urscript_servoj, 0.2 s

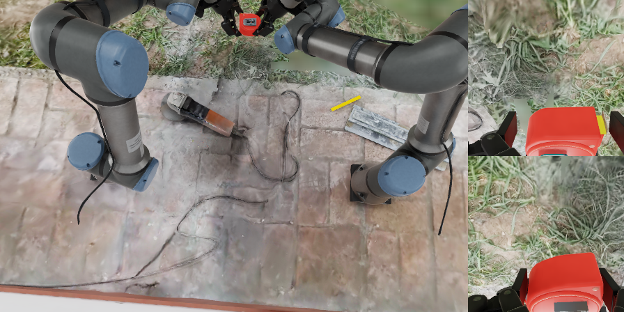R joints -45 -118 -98 -33 110 138, 530 -11 134, 1 49 -87, -100 1 0, 68. L joints -107 -113 -101 -46 62 -110, 529 47 132, 0 -50 -87, 100 0 0, 87. Camera -171 22 1122, 21 1 -98, 8 -100 1
servoj([-0.7939, -2.0547, -1.7042, -0.5717, 1.9262, 2.4065]) # right
rq_move(56) # right
servoj([-1.8607, -1.9766, -1.7671, -0.8111, 1.0779, -1.9164]) # left
rq_move(1) # left

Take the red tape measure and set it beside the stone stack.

servoj([-0.8033, -2.0275, -1.7046, -0.6004, 1.9292, 2.3977]) # right
rq_move(175) # right
servoj([-1.8472, -1.9486, -1.7623, -0.8486, 1.0755, -1.9010]) # left
rq_move(0) # left
